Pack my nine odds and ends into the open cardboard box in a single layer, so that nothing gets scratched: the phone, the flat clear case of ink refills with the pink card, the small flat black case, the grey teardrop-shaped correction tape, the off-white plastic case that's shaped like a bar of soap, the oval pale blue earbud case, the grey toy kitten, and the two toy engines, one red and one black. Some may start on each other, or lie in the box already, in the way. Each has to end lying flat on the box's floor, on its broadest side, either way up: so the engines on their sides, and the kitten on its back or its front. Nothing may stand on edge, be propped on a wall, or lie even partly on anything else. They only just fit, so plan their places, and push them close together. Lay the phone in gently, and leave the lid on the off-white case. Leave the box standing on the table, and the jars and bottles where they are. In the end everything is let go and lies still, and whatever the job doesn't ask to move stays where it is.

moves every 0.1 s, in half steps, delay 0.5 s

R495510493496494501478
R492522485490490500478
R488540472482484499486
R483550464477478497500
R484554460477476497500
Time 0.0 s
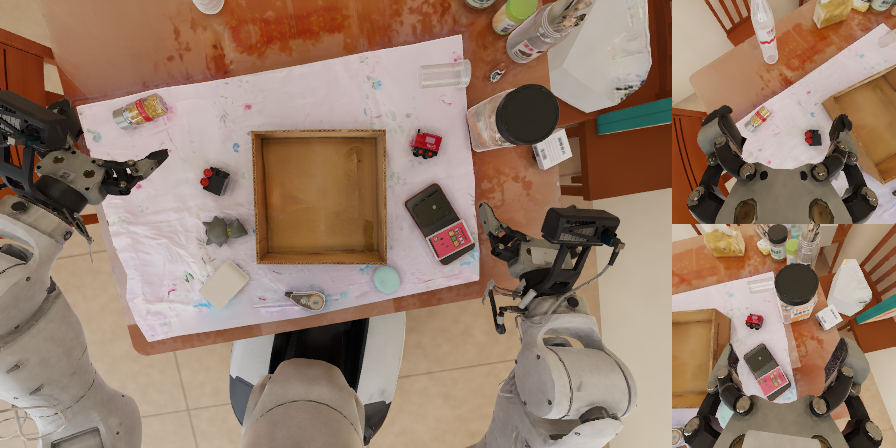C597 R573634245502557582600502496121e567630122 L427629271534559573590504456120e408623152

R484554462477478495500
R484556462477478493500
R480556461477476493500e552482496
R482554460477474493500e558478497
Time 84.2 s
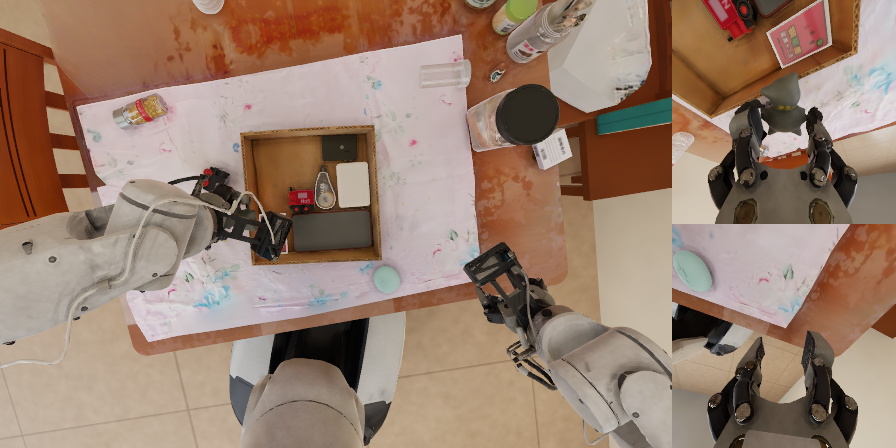C597 R573656207490598515581500558053e623566139 L454656238501600497455498411059e391555211

L542498534500538498490e569458528
L534496537502540502490
L530496540503540504490
L534498535500538502490e567476516
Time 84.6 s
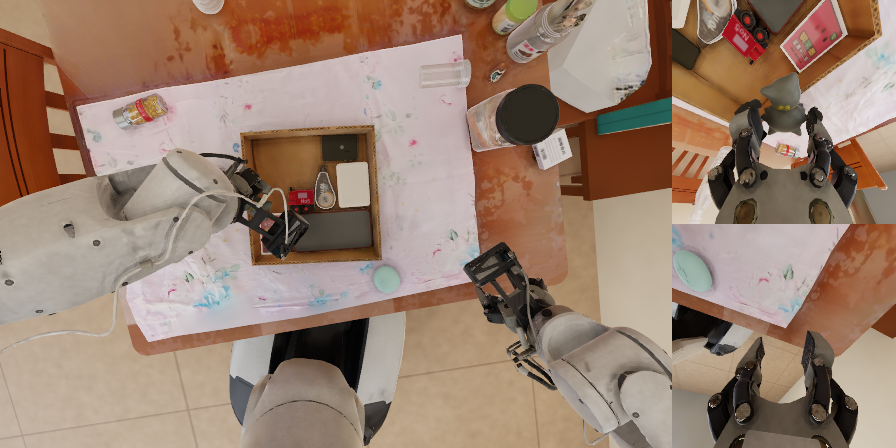C597 R573656207490598515581500558053e623566139 L461656244500600497434498424059e399555215

L534496537500538502490
L532496540502538502490
L536496537502538500490
L529496532500534502490e575474501
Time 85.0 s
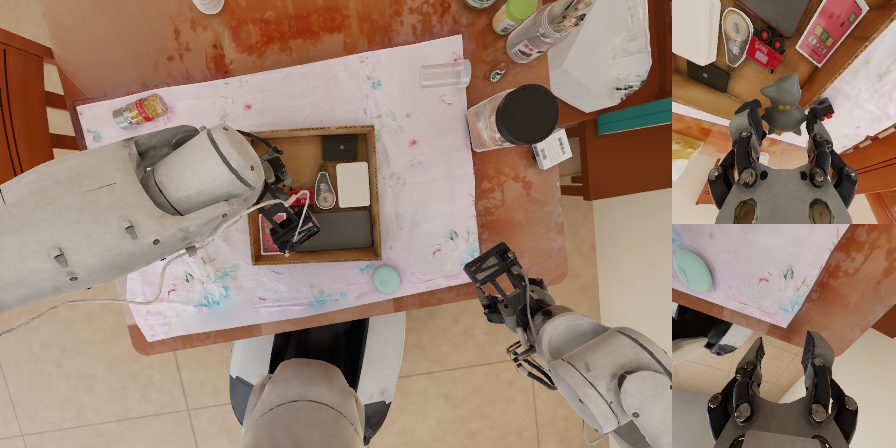C597 R573656207490598515581500558053e623566139 L469656251500600497416499446058e411551220

L522494527500528502490e568474498
L512502527503520504490
L509514521502516502490
L507530509500508502490
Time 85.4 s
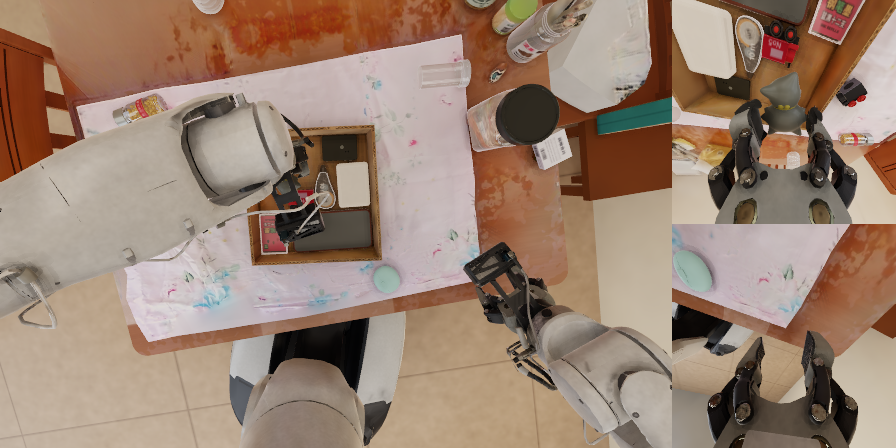C597 R573656207490598515581500558053e623566139 L477655259500600497403499476058e425547222

L500540502
L500546498
L498546498
L500546498
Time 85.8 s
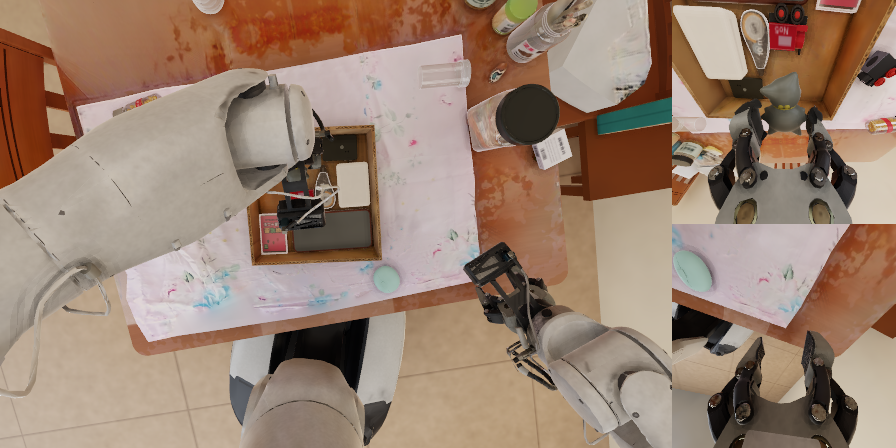C597 R573656207490598515581500558053e623566139 L482655264499600498400499492058e435546223

L498542500
L500536500
L498528500
L500524500
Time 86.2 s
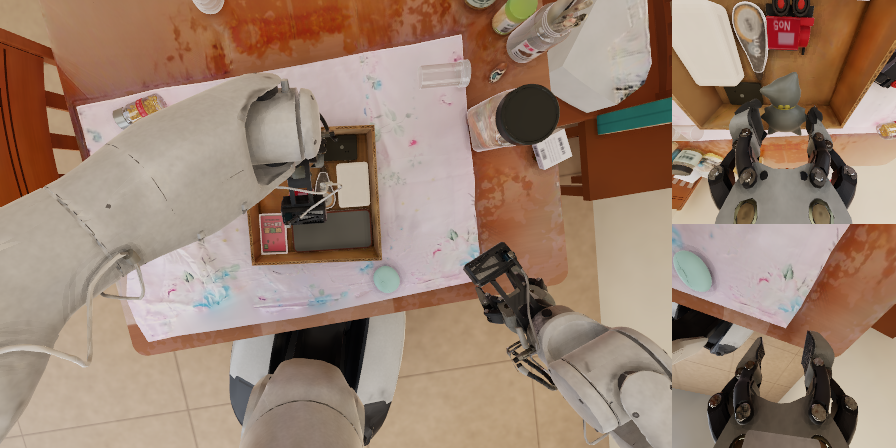C597 R573656207490598515581500558053e623566139 L482662264498600497400498493058e438550223

L500520500
L500518500
L498512500
L504508501
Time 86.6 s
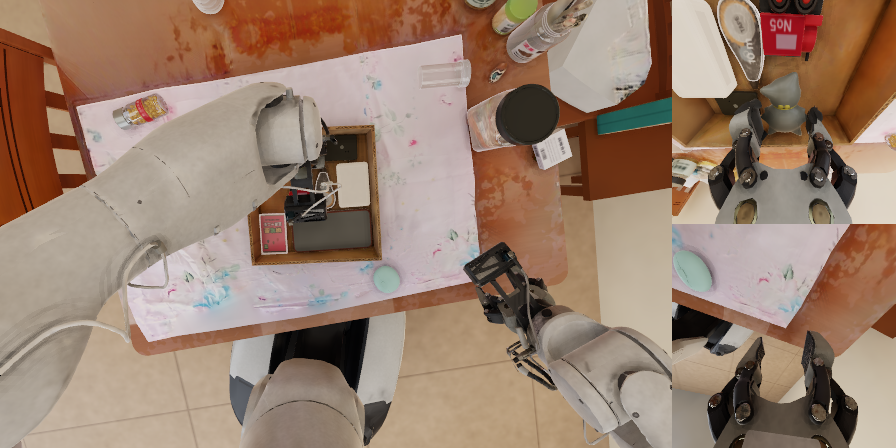C597 R573656207490598515581500558053e623566139 L482670264498600497400498492058e440556223

L510506502
L508504501
L504504499
L500506500
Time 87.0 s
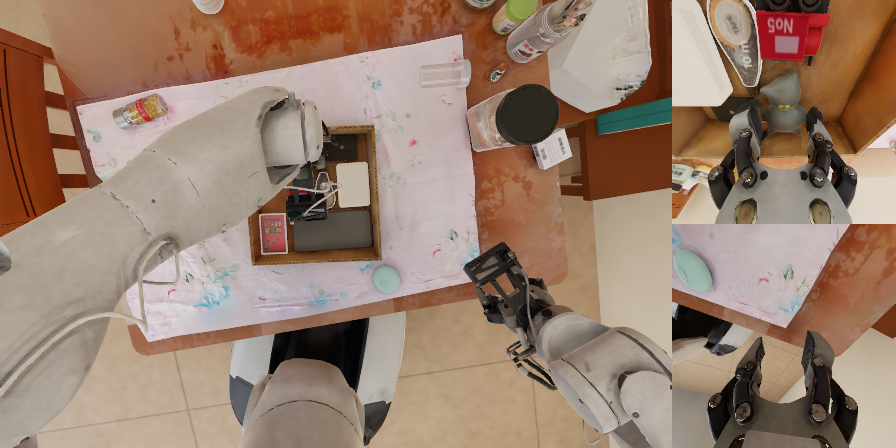C597 R573656207490598515581500558053e623566139 L482673264498600497400498492058e441559223

L500506498
hold
hold
hold
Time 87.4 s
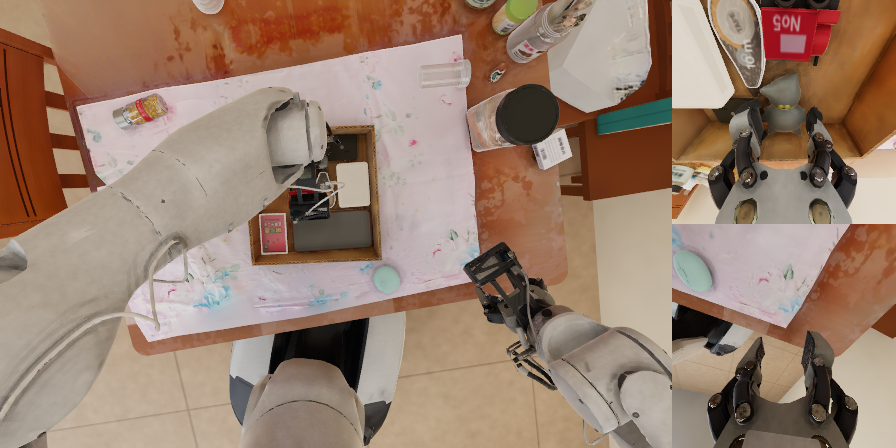C597 R573656207490598515581500558053e623566139 L483674265498600498400498492058e442560223

L500500500500502500514
L500500500500502500509
L500500498500500500507
L502500498
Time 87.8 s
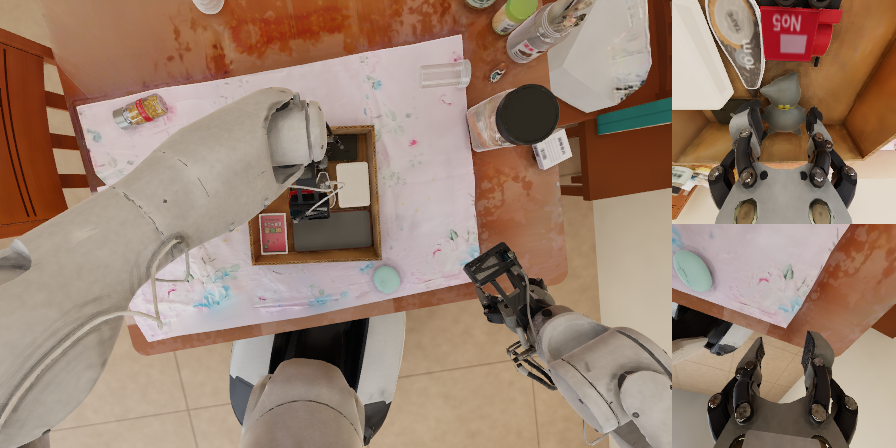C597 R573656207490598515581500558053e623566139 L483675265498600498400498492058e442561222

hold
hold
L500488502
L500476502
